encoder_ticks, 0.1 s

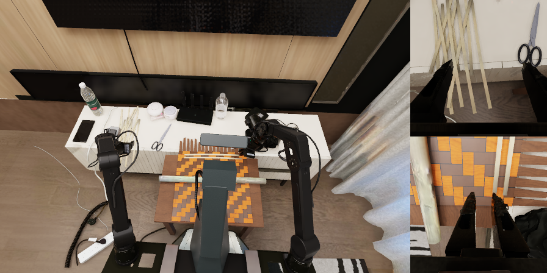R joints 25 113 -106 50 5 -69, 400 -124 123, -1 38 -93, 100 4 0, 14. L joints 29 94 -34 -52 -31 5, 417 445 142, 82 -4 -57, -5 -100 0, 79. Camera -147 26 1049, 56 3 -83, 6 -100 1
2334,3329,839,2613,2104,1265,14,2378,3117,1657,1451,1695,2103,79

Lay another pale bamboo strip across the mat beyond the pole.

2334,3329,839,2613,2104,1265,14,2401,3141,1686,1358,1756,2034,80
